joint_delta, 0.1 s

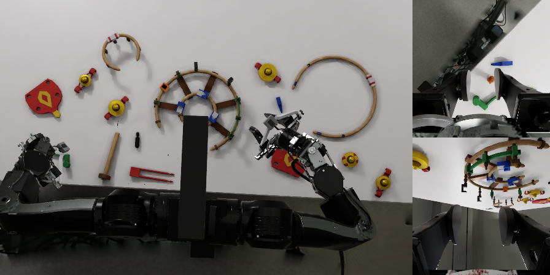R joints -1 54 -23 111 44 24 -28, 273 -147 160, 53 61 -59, -75 66 0, 50. L joints 6 -82 34 86 -47 -33 60, 91 467 92, -25 29 -92, 70 71 3, 37. Camera 10 -17 1560, 15 1 -99, 7 -100 0

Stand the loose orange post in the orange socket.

R500500500500500500500501 L557511419410386521435501
